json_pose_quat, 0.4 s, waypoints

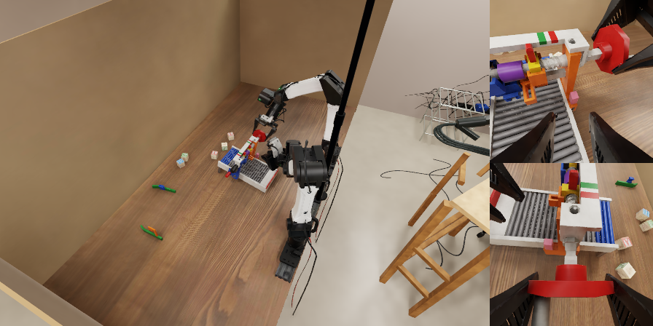R 342 -152 144, 22 70 -68, 96 -3 28, 68. L 265 -57 127, 84 -39 -38, -40 -91 5, 32. Camera -65 832 1046, 31 -62 -72, -90 -44 0
{"right": {"position": [0.342, -0.152, 0.144], "rotation": [0.169, -0.618, -0.677, -0.362], "gripper": 0.068}, "left": {"position": [0.265, -0.057, 0.127], "rotation": [0.133, 0.815, -0.158, 0.541], "gripper": 0.032}}

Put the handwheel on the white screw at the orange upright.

{"right": {"position": [0.342, -0.138, 0.144], "rotation": [0.169, -0.621, -0.675, -0.359], "gripper": 0.027}, "left": {"position": [0.266, -0.057, 0.127], "rotation": [0.134, 0.815, -0.159, 0.541], "gripper": 0.033}}
